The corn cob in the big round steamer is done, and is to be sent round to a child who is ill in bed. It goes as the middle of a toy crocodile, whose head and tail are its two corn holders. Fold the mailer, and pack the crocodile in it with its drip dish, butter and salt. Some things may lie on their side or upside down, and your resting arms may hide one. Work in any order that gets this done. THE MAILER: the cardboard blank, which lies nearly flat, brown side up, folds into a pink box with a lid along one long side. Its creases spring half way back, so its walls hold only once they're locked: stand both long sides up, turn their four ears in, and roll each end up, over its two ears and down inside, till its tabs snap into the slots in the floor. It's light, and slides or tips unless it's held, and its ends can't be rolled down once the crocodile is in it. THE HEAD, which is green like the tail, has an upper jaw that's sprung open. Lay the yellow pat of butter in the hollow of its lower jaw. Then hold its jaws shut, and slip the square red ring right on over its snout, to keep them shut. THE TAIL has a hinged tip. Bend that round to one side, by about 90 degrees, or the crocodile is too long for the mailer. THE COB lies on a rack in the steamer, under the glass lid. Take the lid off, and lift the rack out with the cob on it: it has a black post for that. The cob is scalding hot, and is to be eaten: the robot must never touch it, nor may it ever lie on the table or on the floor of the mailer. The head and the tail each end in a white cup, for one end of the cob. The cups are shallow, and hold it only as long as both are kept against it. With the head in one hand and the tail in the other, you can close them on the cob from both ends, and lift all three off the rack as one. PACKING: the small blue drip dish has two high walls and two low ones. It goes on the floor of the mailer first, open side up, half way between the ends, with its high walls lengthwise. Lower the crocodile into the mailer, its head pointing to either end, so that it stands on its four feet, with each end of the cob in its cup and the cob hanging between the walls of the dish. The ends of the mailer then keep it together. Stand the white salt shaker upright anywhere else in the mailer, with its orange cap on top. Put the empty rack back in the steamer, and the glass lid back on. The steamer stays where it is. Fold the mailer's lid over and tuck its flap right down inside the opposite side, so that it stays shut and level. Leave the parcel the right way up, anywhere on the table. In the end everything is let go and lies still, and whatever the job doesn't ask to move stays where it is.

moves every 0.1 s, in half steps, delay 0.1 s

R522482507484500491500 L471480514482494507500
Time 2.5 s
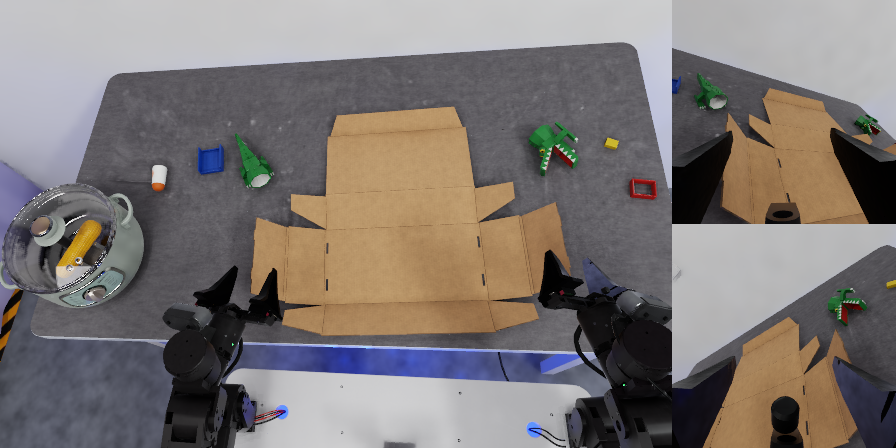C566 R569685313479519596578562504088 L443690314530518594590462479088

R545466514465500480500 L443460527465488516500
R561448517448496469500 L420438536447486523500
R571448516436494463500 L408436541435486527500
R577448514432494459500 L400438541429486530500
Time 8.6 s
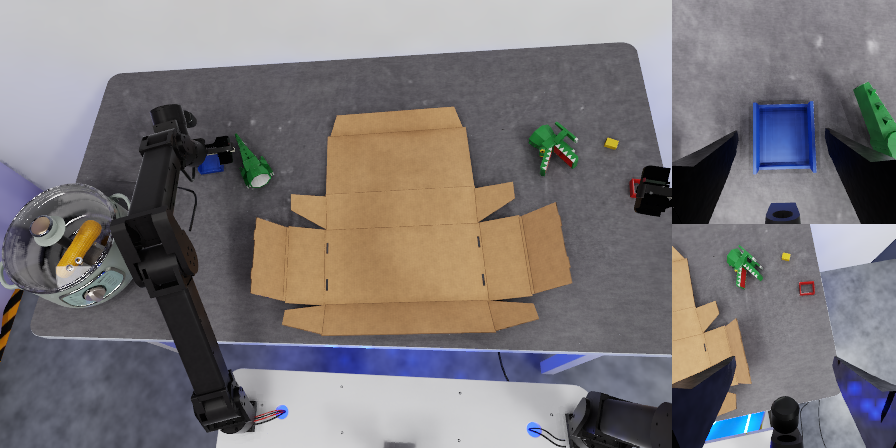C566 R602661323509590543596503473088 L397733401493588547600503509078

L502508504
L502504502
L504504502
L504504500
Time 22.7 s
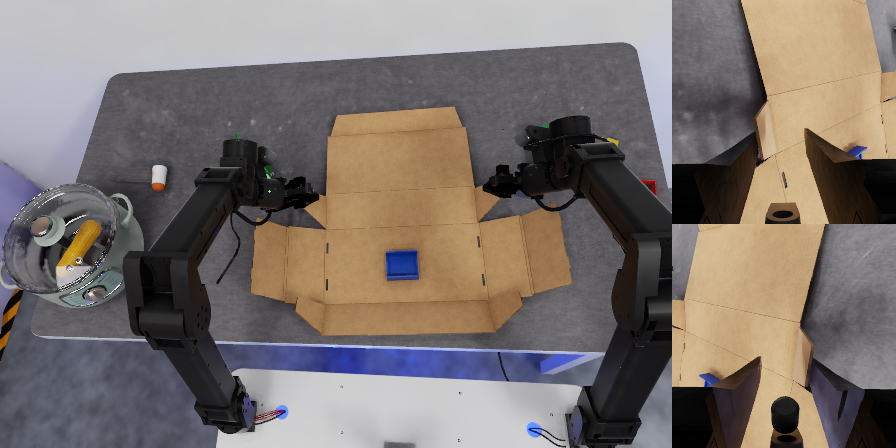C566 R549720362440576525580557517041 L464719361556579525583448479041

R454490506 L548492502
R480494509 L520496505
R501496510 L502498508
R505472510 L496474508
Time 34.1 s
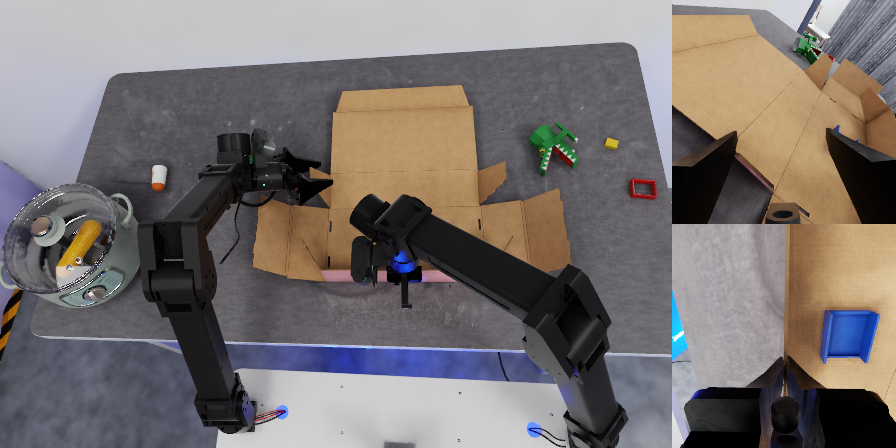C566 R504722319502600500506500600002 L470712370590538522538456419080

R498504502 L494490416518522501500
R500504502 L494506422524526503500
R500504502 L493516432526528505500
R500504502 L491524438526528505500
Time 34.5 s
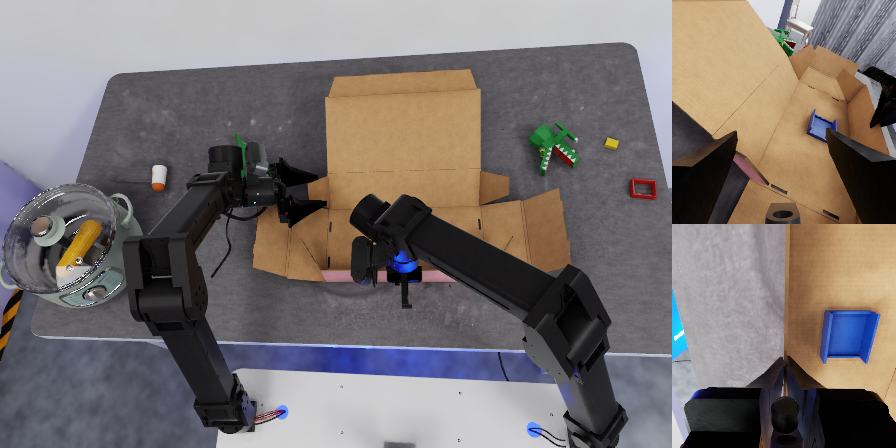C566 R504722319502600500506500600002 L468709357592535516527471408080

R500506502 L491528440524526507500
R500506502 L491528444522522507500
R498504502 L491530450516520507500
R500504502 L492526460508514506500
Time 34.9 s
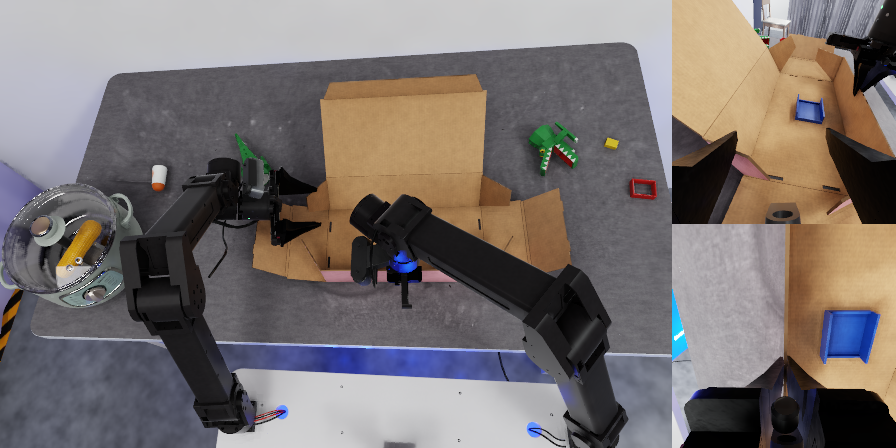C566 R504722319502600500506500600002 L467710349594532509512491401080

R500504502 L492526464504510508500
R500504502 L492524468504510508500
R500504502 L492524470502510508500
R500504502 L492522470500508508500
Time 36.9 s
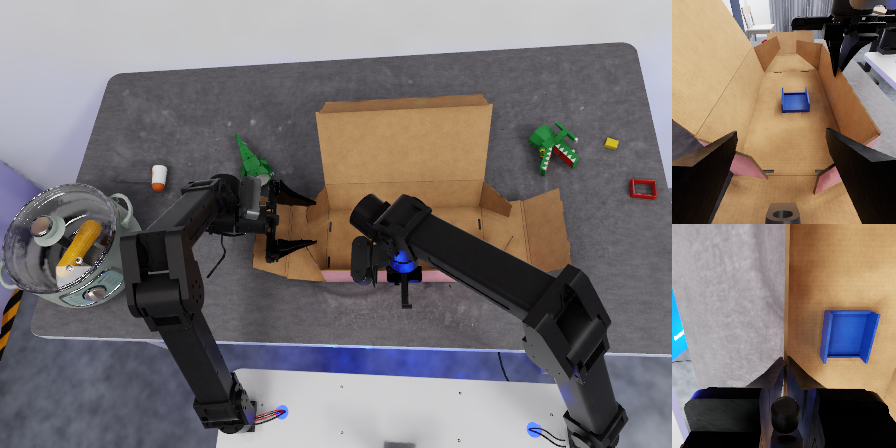C566 R504722319502600500506500600002 L465713342595530504502506400080

R500504502 L497524484489502511500
R498504502 L495524484491502512500
R498504502 L495524484491502512500
R500504502500504500540 L495524484489502513500
R500504502500504500540 L495524484489502513500
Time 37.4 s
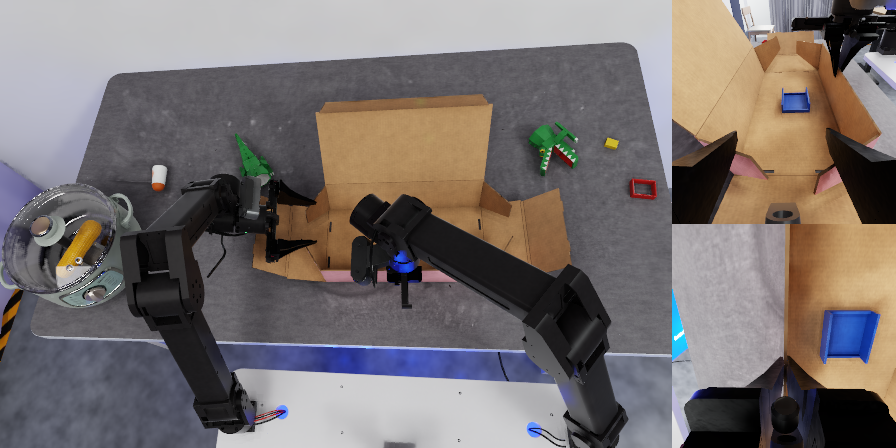C566 R503723319502600500508500600013 L465713342595530504502506400080

R500500500500500500540 L495524484489502513500
R500494498500496500528 L495524484491502512500
R500494498500496500515 L495524486491502512500
R502494498500496500505 L495524488491502512500
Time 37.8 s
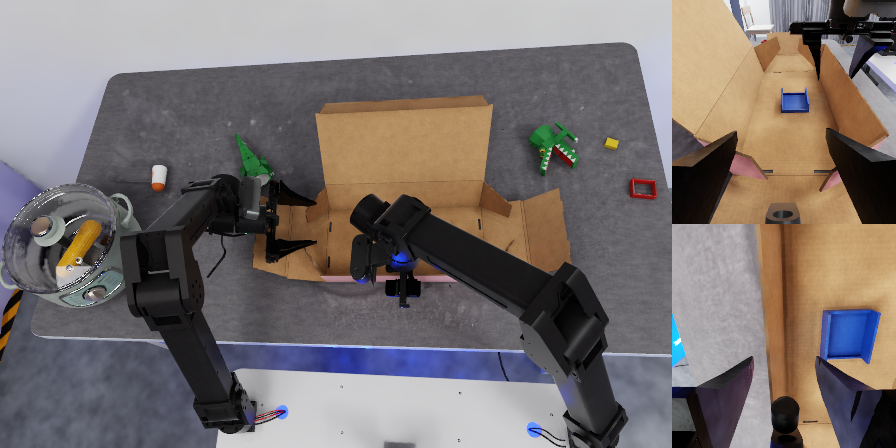C566 R503723320502600500510500600060 L465713342595530504502505400080

R502494498 L495522488493502512500
R502494496 L495522488493502512500
R500494496 L495524488493502512500
R500494496 L495524488493502512500
R500492496 L495522488493502512500
R506458498496498500500 L495522488493502512500
R514424497494502502500 L495524488493502512500
R564422503481526511500 L495522488493502510500
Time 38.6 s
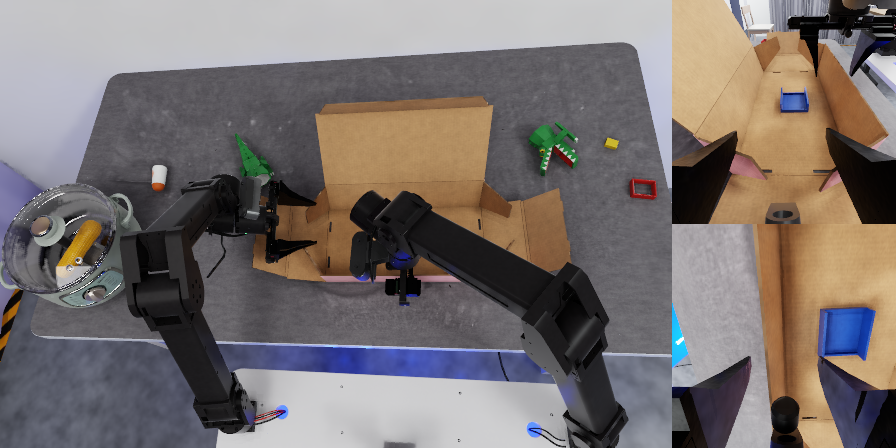C566 R504720321501600499511500599060 L465713342595530504502505400080

R612436504469548516500 L495522488493502510500
R643452511465564522500 L497522488493502510500
R641464507465568526500 L495522488493502510500
R635470507469570530500 L495522488493502510500
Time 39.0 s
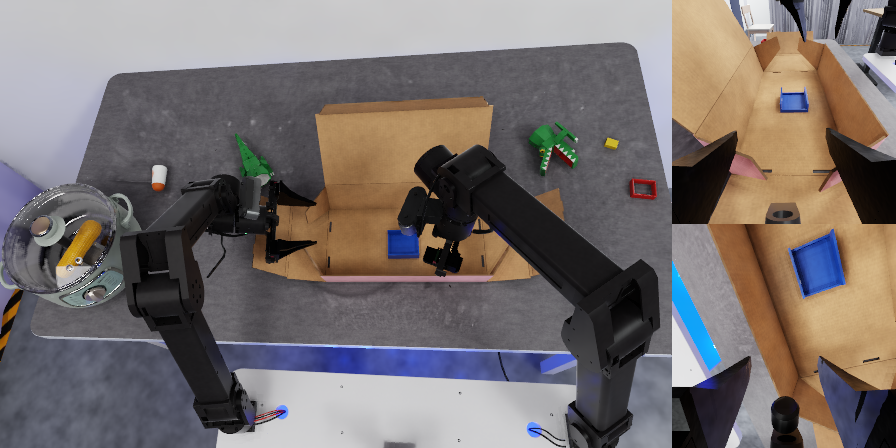C566 R526710325486598484544520588060 L465713342595530504502505400080

R633474509472574534500 L495522488493502510500
R633482509476578537500 L495522490495502510500
R631490511480580539500 L495522490495502510500
R629498515484580541500 L495522490495502510500
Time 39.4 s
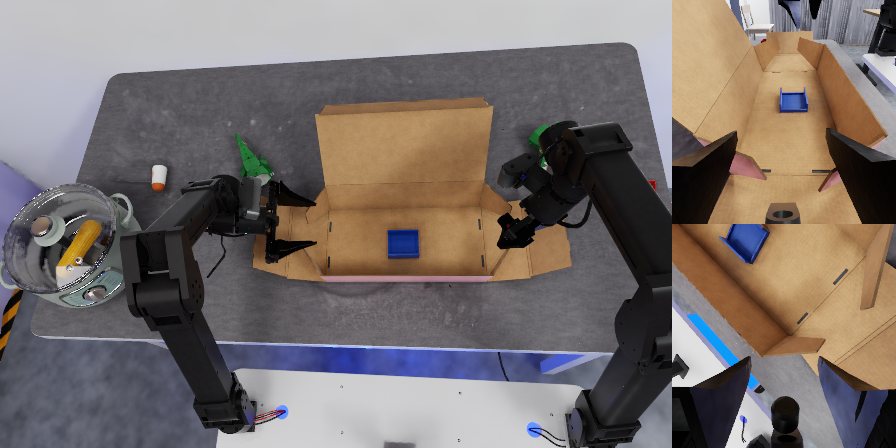C566 R555708329457588483575546548060 L465713342595530504502504400080

R627502519490580541500 L495522490495502510500
R623512522494576542500 L497522490495502510500
R617520522498574542500 L495522490495502510500
R581534518502556534500 L495522490495502510500
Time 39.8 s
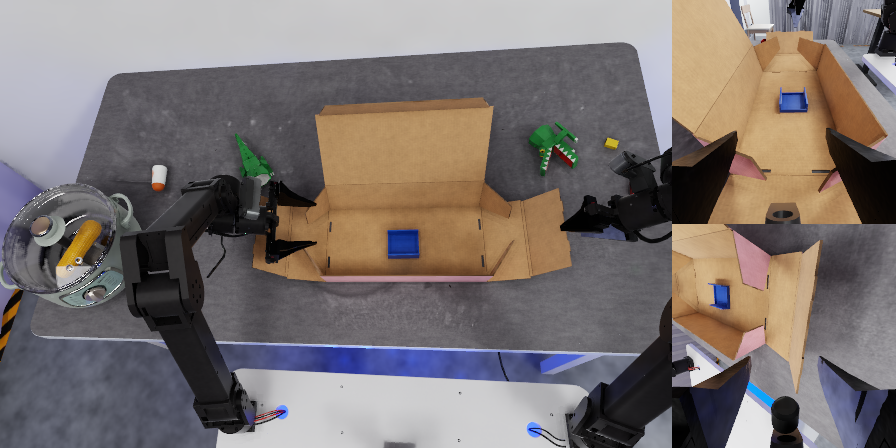C566 R583711333432573509573568499060 L465713342595530504502504400080

R549546516505538526500 L497522490495502510500
R509550512505516516500 L498522492495502510500
R490550509506504506500 L496522492495502510500
R486526505506498500500 L496522492495502510500
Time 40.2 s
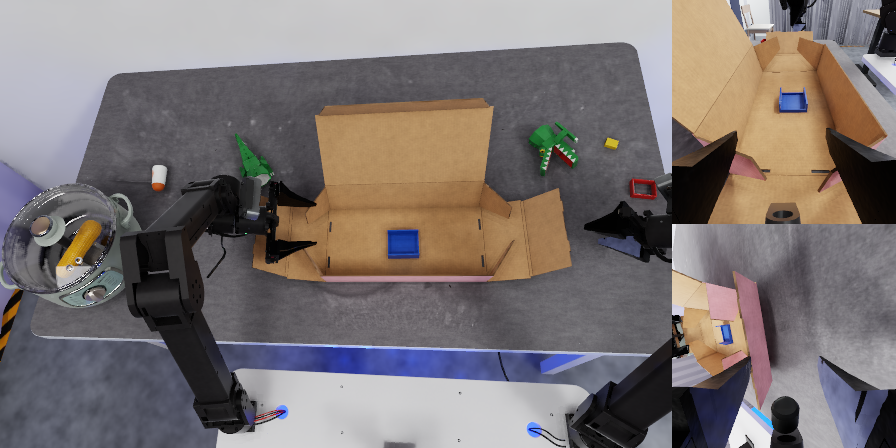C566 R592722335427563526560578481060 L465713342595530503502504400080

R490504505506496500500 L496522492495502510500
R494492502 L496522492497502510500
R494492500 L496522492497502510500
R494492500 L496522492497502510500
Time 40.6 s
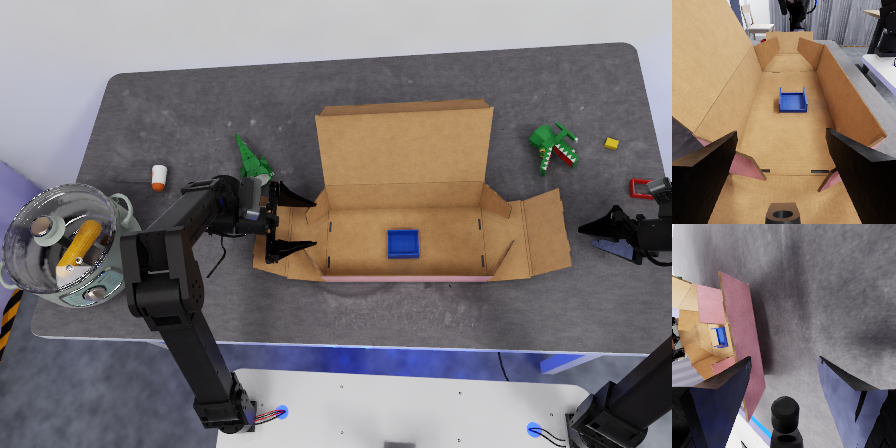C566 R592725335427563527560578482060 L465713342595530503502503400080

R494492500 L496522492497502510500
R494492500 L496522492497502510500
R494492500 L496520492497502510500
R494492500 L498520492497502510500
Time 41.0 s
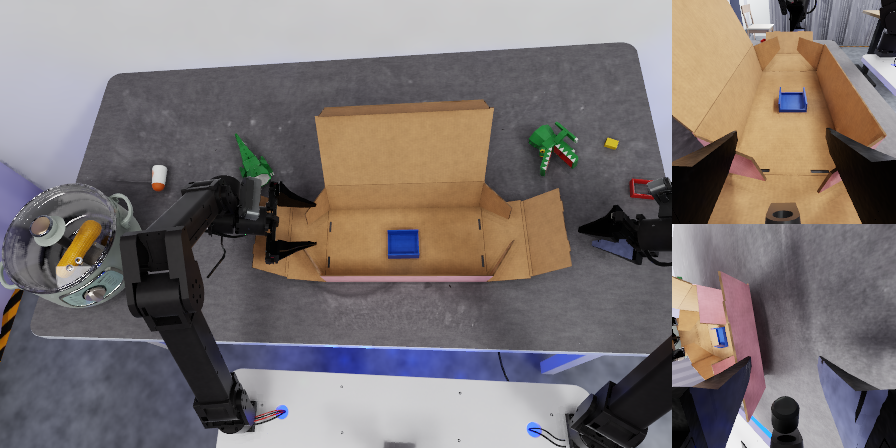C566 R592724335427563527560578482060 L465714342595530503503503400080

R496494498 L498520494497502510500
R498494498 L496520494497502510500
R498496500 L496520494497502510500
L498520494497502510500
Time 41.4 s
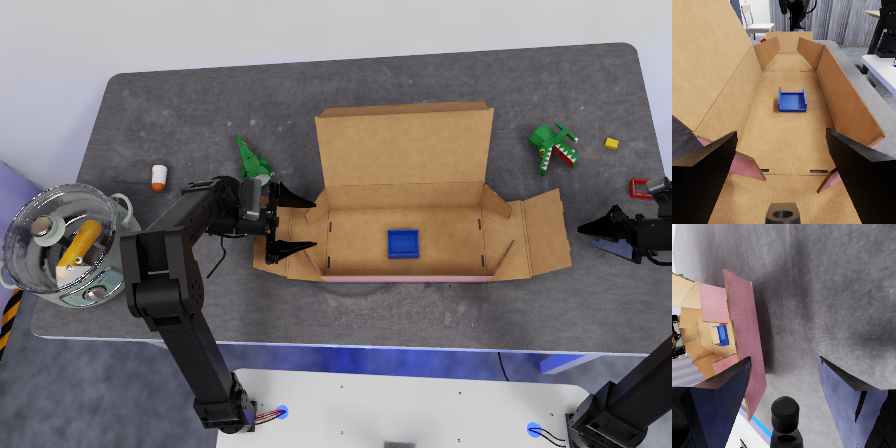C566 R591724335426562527560578483060 L465714341595530503503503400080

L496520494497502510500
L496520494497502510500
L498520494499502510500
L498520494497502510500
R474502501 L496520494497502510500
R450508503 L496520494497502510500
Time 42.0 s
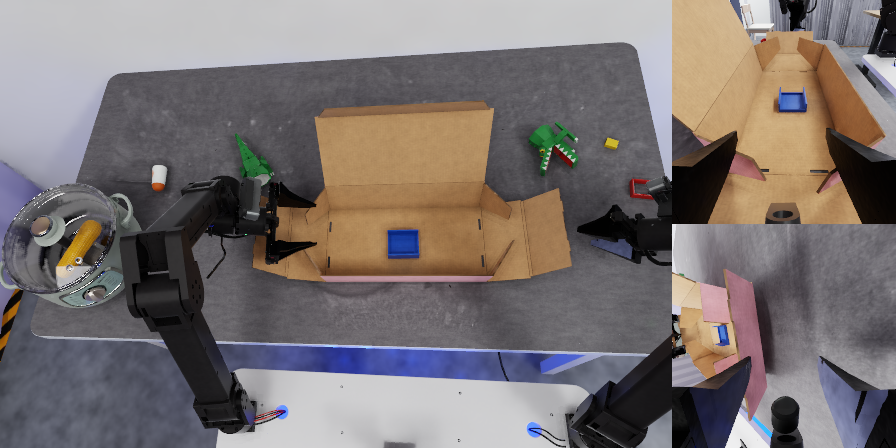C566 R590724335426562527560578484060 L465714341595530504503503400080

R438496505503500510500 L498520494497502510500
R440482509505502520500 L498520494497502510500
R440472509507502526500 L496520494497502510500
R438468507509500526500 L496520494497502510500
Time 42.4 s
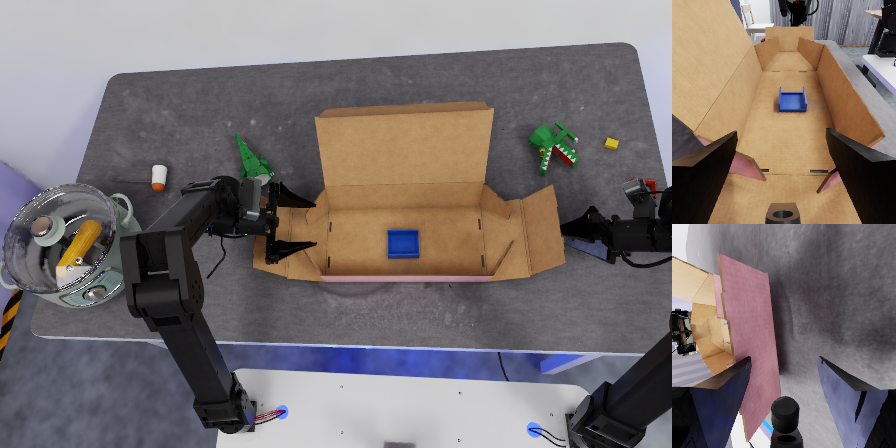C566 R577722336420554527552584487060 L465714341595530504503503400080

R438470507507500524500 L498520494497502510500
R436472507507500522500 L498520494497502510500
R436474509507500520500 L496520494497502510500
R438476509507502520500 L496520494499502510500
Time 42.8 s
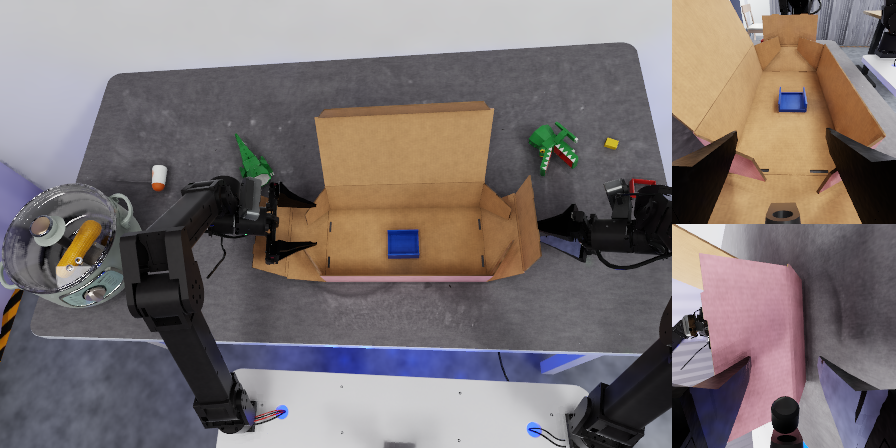C566 R564717336413541528540591491060 L465714341595530504503503400080

R442490509503502512500 L498518494499502510500
R446500511502502506500 L498518494499502510500
R451508513 L498518494497504510500
R453512514 L498518494497504510500
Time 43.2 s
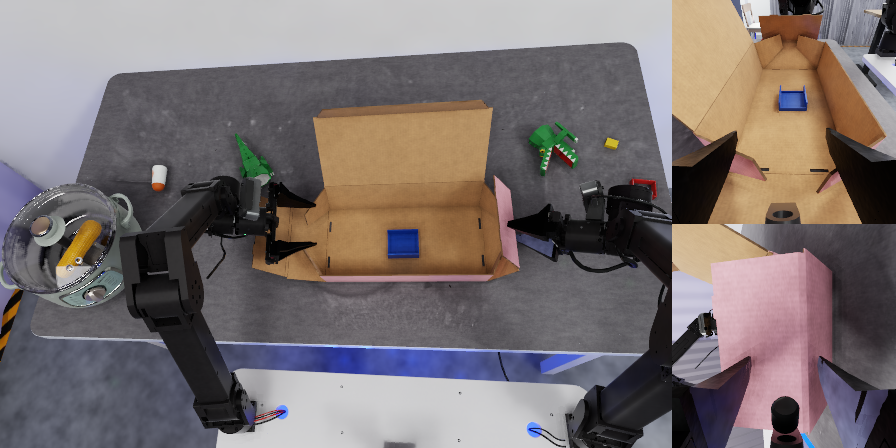C566 R554716337411535529535594492060 L465714341595530504503503400080

R473508511 L498518494499502510500
R492504508 L498518494499502510500
R492502506497502486500 L498518494499502510500
R484502507493502474500 L498518494499502510500
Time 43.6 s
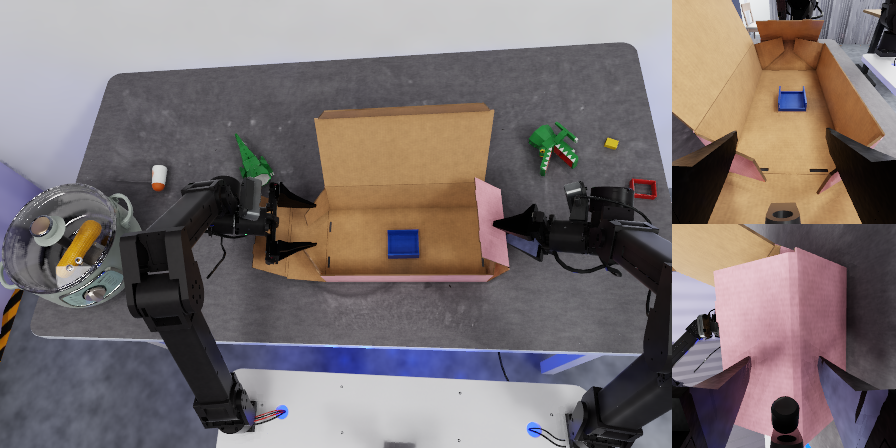C566 R549717338412536529536593491060 L465714341595531503503503400080

R480504509490504464500 L498518494499502510500
R480504507490506464500 L498518494498502508500
R484508507490502462500 L498518494496502508500
R488510507490500460500 L498516494498502508500
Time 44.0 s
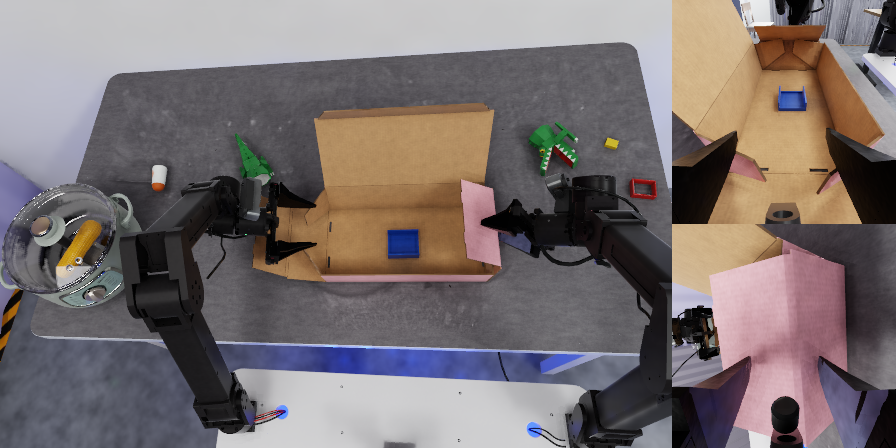C566 R545717339420554527553584487060 L465714341595531504503503400080

R490510505488498461500 L498516494498502508500
R490512503488498459500 L498516496498502508500
R496516502490498458500 L498514496498502508500
R500520500492496460500 L498514496498502508500
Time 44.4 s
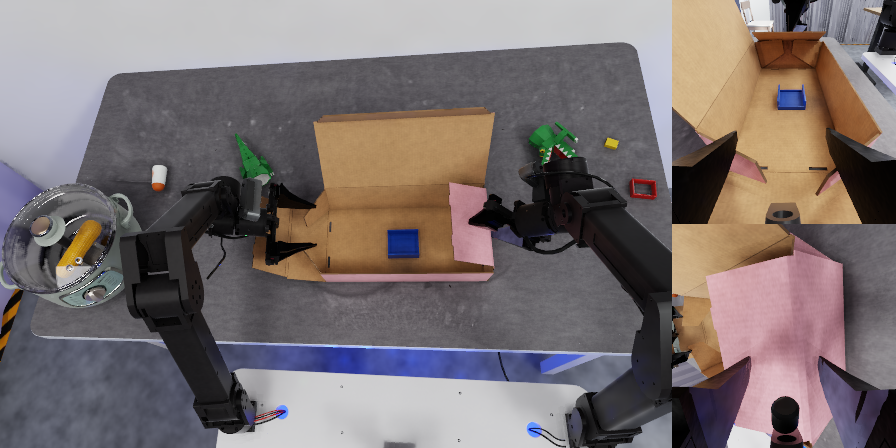C566 R542717339435573520571568484060 L465714341595532503503502400080

R502520498492496462500 L498512496498502506500
R502520498492494460500 L498510496498502506500
R504518498492494460500 L500510498
R504518498492494460500 L500508498
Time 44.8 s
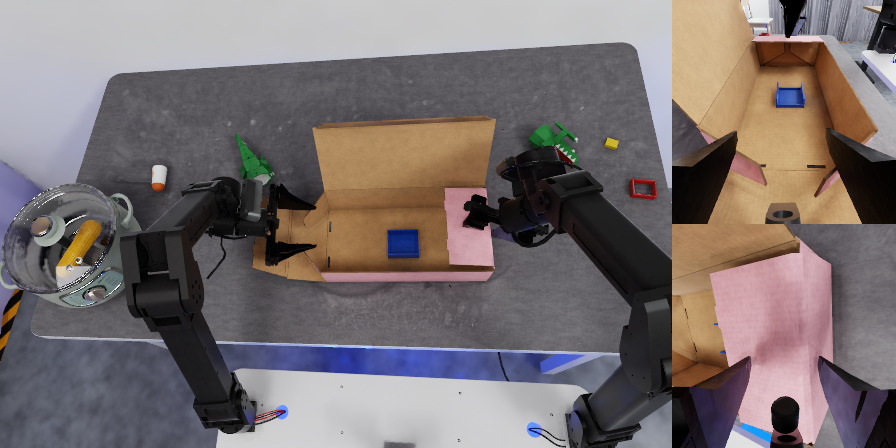C566 R541719339452587514586549485060 L464715341594533503502502400080

R504520498492494460500 L500508498
R506520498494494460500 L500508500
R506520496496494462500 L500506500
R506520496496494462500 L500506500
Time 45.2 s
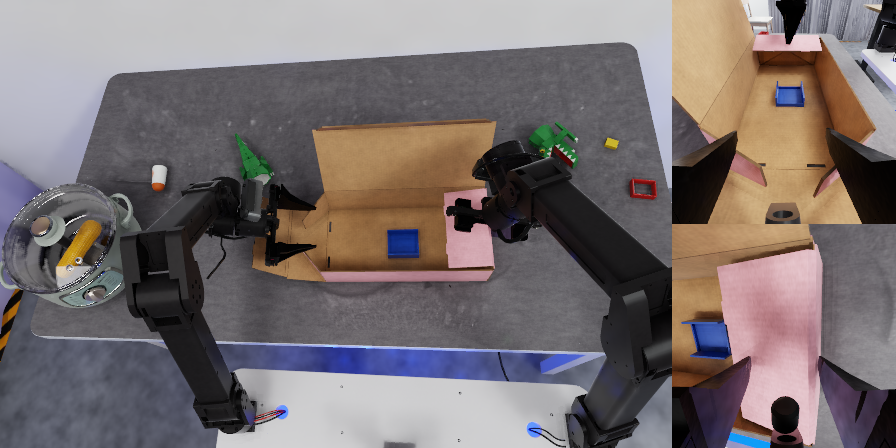C566 R540721339476597509596525490060 L464715341594533503502502400080

R506520496494494460500 L500506498
R508520498494496460500 L500506498
R508514498497500474500 L500506500
R508510500499502488500 L500506500
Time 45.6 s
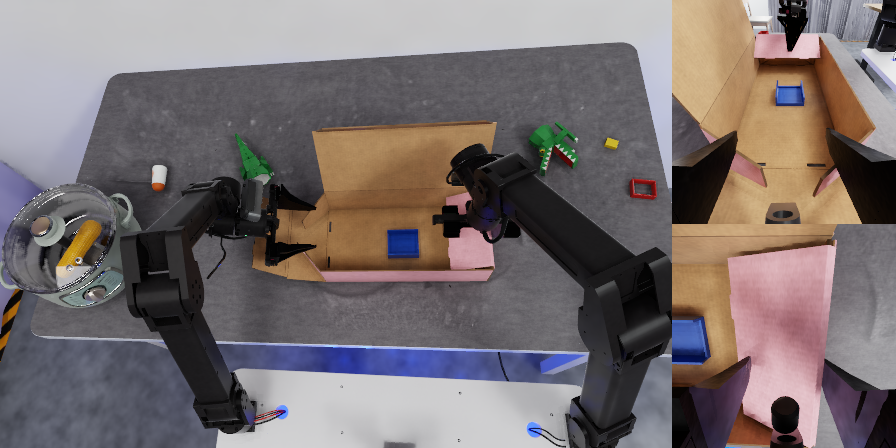C566 R540723338494600506600506495060 L464715341594533503502502400080

R506506500 L500504498
R506506502 L500504498
R506506502 L500506498
R506506502 L500506500
R506506502 L500506500
R506506502 L500504498
R506504502 L500504498
R504502502 L500506498
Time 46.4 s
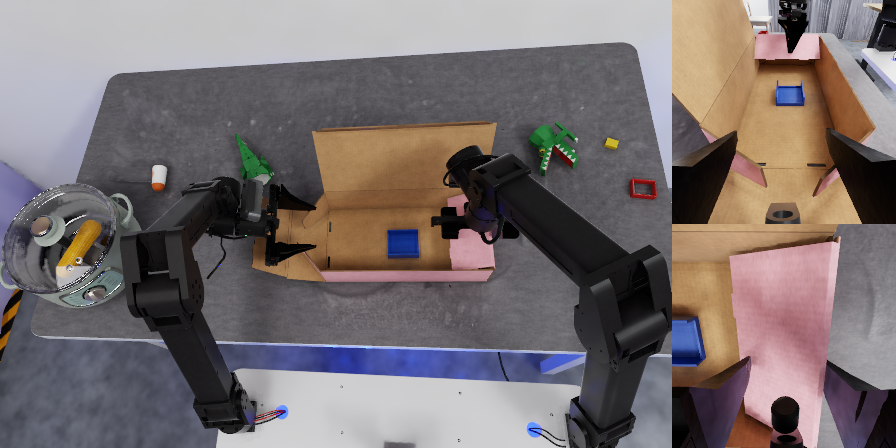C566 R541724338496600505600504494060 L464716341594533503502502400080

R504502502 L500506498
R504502502 L500504498
R504502502 L500506498
R504502502 L500506498
R504502502 L500504498
L500504498
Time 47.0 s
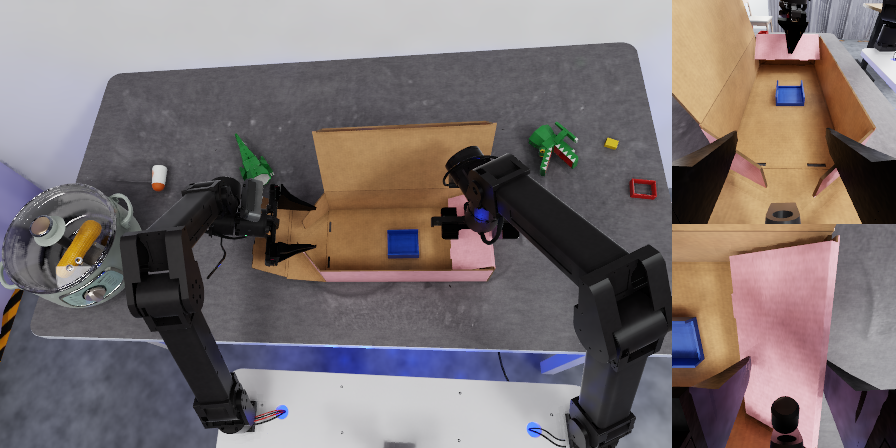C566 R541724338497600505600503494060 L464716341594533503502502400080

L500506498
R510512501500500500466 L500506498
R520524501500500500466 L500504498
R512518501500500504479 L500504500
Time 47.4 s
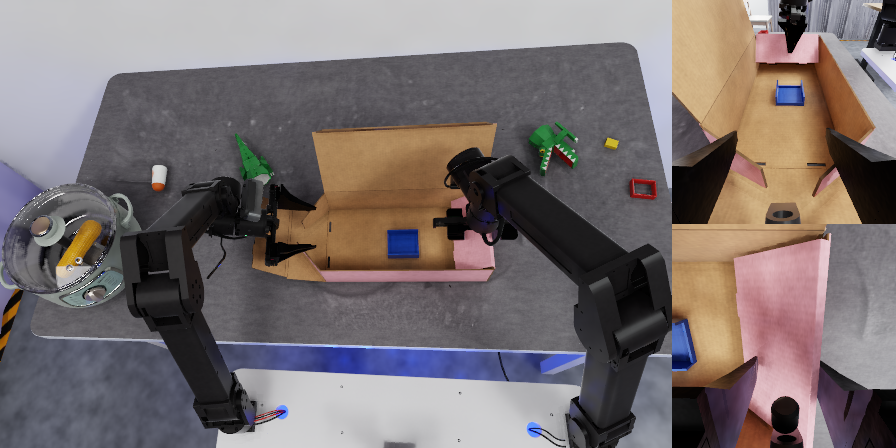C566 R544727338500600505600500493031 L464716341594534502502502400080

R502514502500498506495
R502516500
R506516500
R506510502
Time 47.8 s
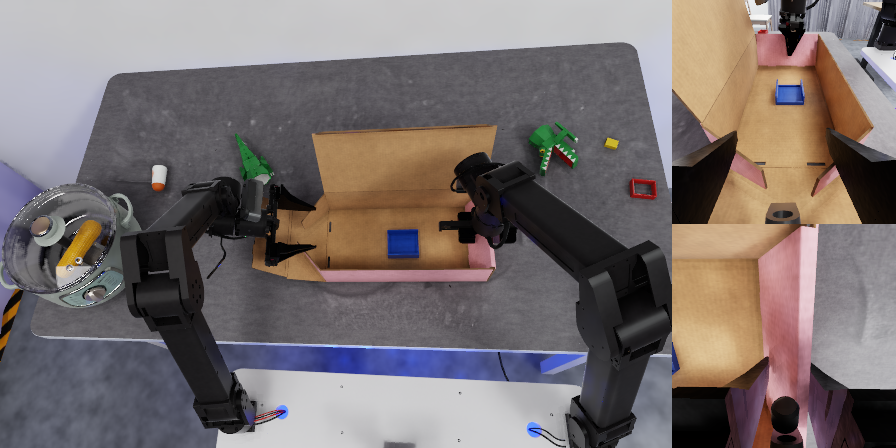C566 R545730338498600505600502493027 L464716341594534502502502400080

R506508502
R504510502
R506512502
R506514500
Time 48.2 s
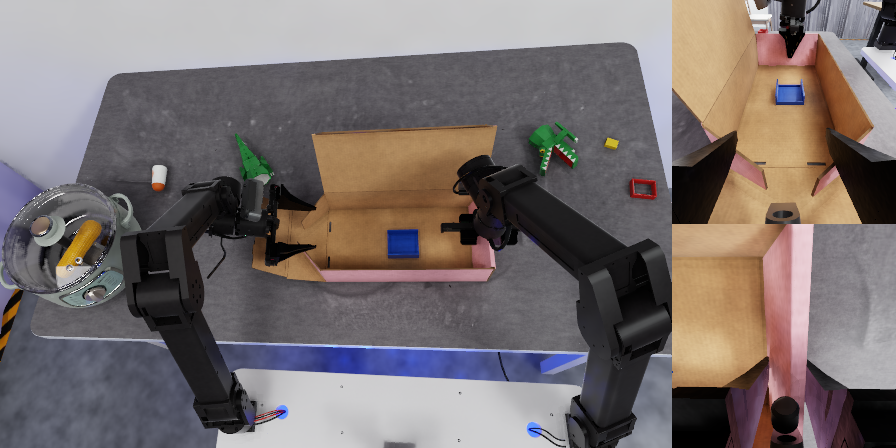C566 R546732338498600505600503493027 L464716341594534502502502400080

R506516500
R504510500
hold
hold
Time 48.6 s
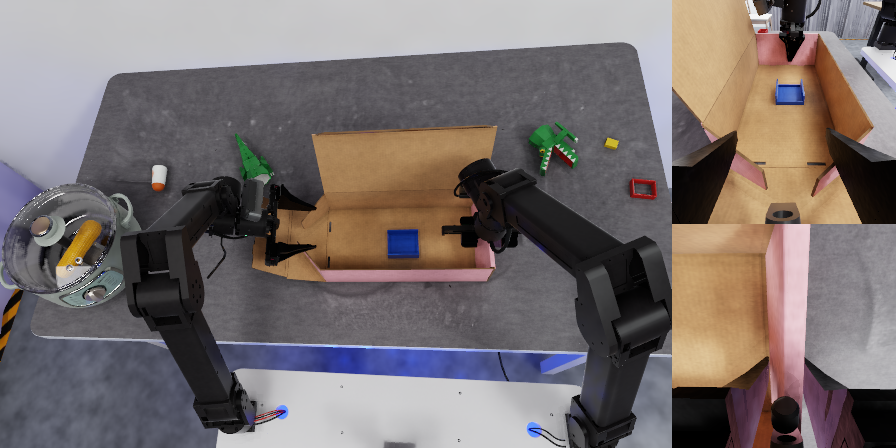C566 R546734338498600505600502493027 L464716341594534502502502400080

hold
hold
R502500502500500500474
R504502502500500500474
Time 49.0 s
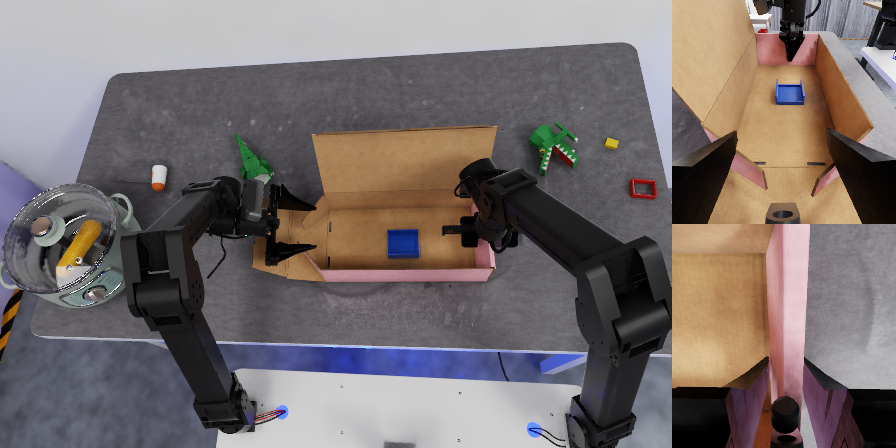C566 R546734338497600505600503494014 L464716341594535502502502400080

R506504502500500498487
R502504504502502500493
R502502504502502500493
R502502504502502500493
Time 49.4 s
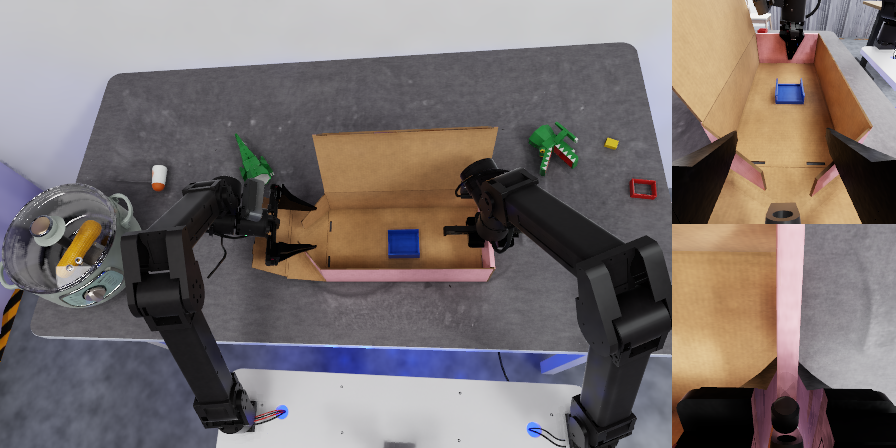C566 R547735338498600504600503494008 L464716341594535502502502400080

R502502504
R502502504
R502502504
R502502504
R502502504
R502502504
R502502504
R502502504
R502502504
R502502504
R502502504
R502502504
R502502504
R502502504 L500468498500500500480
R502502504 L498436498498500500480
R502502504 L472422497468480504489
R502502504 L448414503444460501500
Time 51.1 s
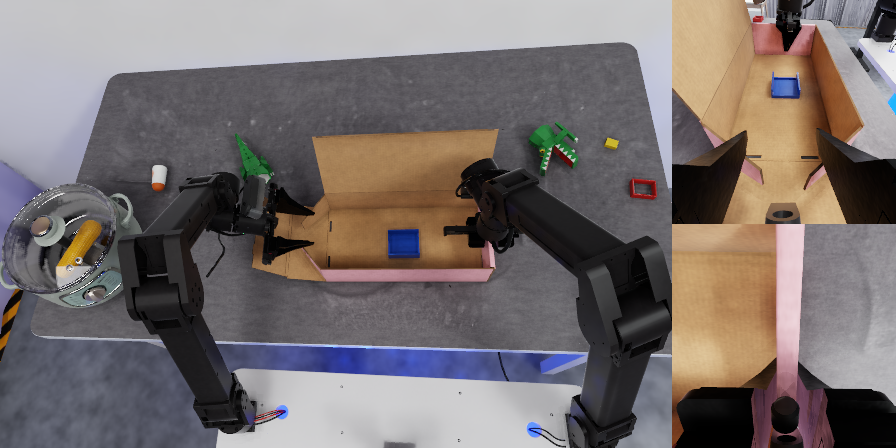C566 R547735338497600504600503494008 L463714340591542500502496400061

R502502504 L424432504430446502500
R502502504 L420448502426440500500
R502502504 L418460502428436498500
R502502504 L420464504432432496500
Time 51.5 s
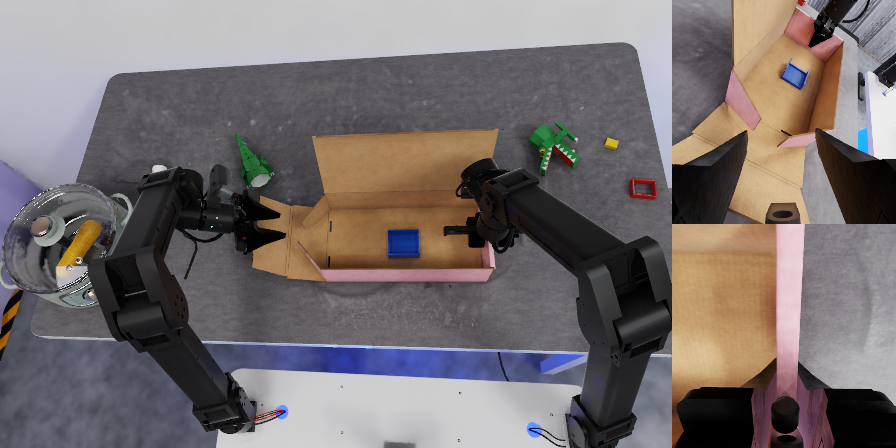C566 R547735338497600504600503494008 L447707340583555507536455418061

R502502504 L420472506436430493500
R502502504 L422476508437428491500
R502502504 L430486508441430491500
R502502504 L438492509447434489500
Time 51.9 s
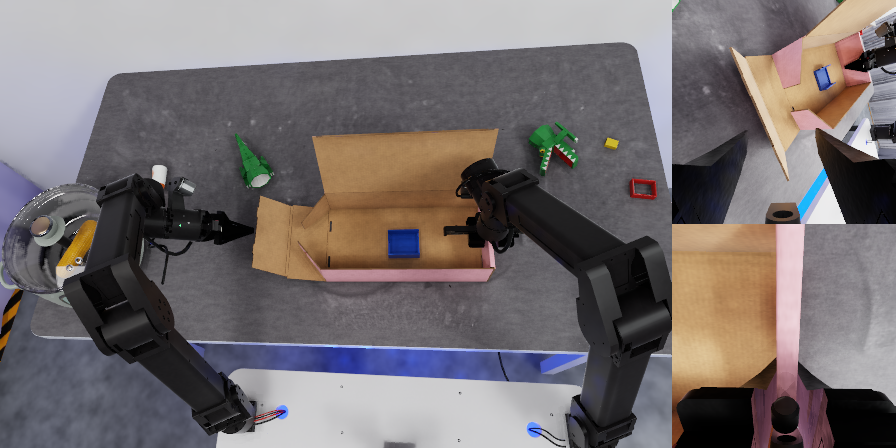C566 R547735338497600505600503494008 L428709340574566514567430477061

R502502504 L467510512463450488500
R502502504 L491526514477466489500
R502502504 L511530515495482488500
R502502504 L519526517507490488500
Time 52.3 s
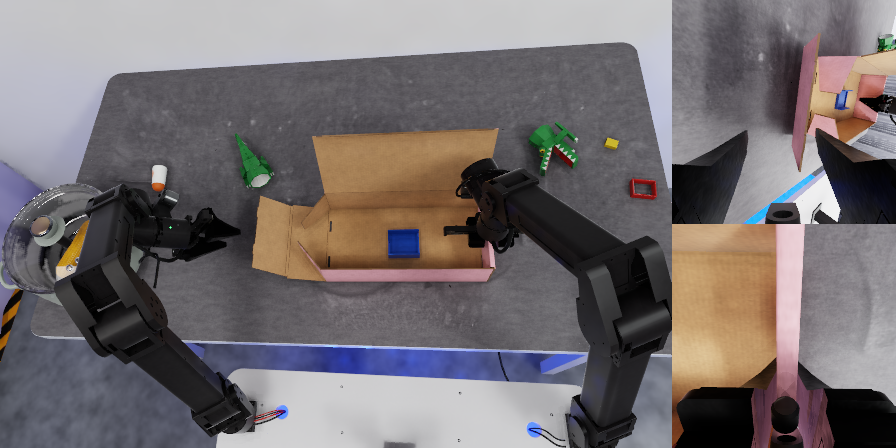C566 R547735338497600505600503494008 L423718339569571513570430511061

R502502504 L519504519513496487500
R502502504 L513484521515498487500
R502502504 L511472519515498487500
R502502504 L511472517515498487500
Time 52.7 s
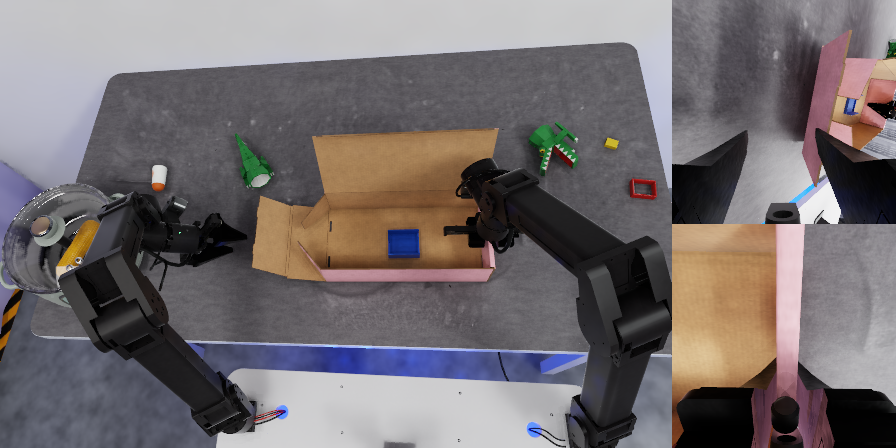C566 R547735338497600505600503494008 L424722339569571513570430513061

R502502504 L511470517515498487500
R502502504 L511470517515498487500
R502502504 L511470515513498487500
R502502504 L511470515513498487500
R502502504 L511470515513498487500
R502502504 L511470515515498487500
R502502504 L511470515515498487500
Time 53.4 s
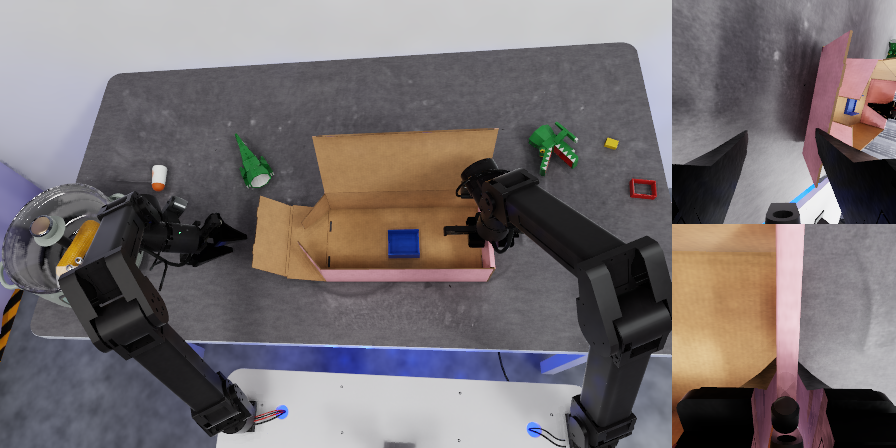C566 R547735338497600505600503494008 L424722340569571514570430512061

R502502504 L511474515513498487500
R502502504 L511476515511498487500
R502502504 L511476513511498487500
R502502504 L509476514511498487500
R502502504 L509476514511498489500
R502502504 L509478514511498489500
R502502504 L509478514511498489500
R502502504 L509478514511498489500
R502502504 L509478514511498489500
R502502504 L509478514511498489500
